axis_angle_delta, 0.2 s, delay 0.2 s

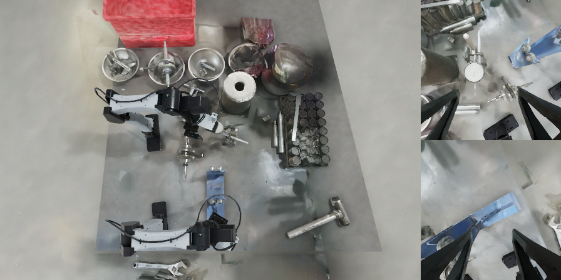R 272 -261 205, 25 -6 -97, -58 -81 -10, 67. L 272 152 282, 42 -25 -87, -48 -87 2, 98. Camera 262 -113 1280, 3 20 -98, 99 -13 0

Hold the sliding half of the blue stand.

right position: -0.2 0.6 -5.4; rotation: 0.18 0.27 -0.95 23.9; gripper: 5.4
left position: 0.5 -7.4 -0.9; rotation: -0.15 -0.13 -0.98 18.4
